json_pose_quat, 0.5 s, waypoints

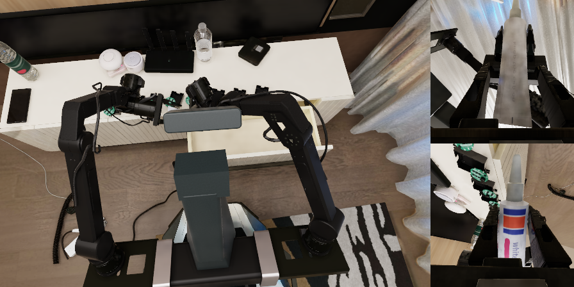R 388 40 284, 33 44 -84, -95 14 -30, 28. L 384 78 316, -17 -94 -29, 91 -26 31, 54. Camera 33 -22 1073, 30 -1 -95, -9 -100 -1
{"right": {"position": [0.388, 0.040, 0.284], "rotation": [0.281, -0.655, 0.700, 0.051], "gripper": 0.028}, "left": {"position": [0.384, 0.078, 0.316], "rotation": [0.454, 0.691, 0.407, -0.388], "gripper": 0.054}}

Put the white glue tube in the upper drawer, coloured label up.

{"right": {"position": [0.386, 0.016, 0.267], "rotation": [0.240, -0.666, 0.706, 0.029], "gripper": 0.012}, "left": {"position": [0.394, 0.131, 0.332], "rotation": [0.451, 0.688, 0.415, -0.388]}}
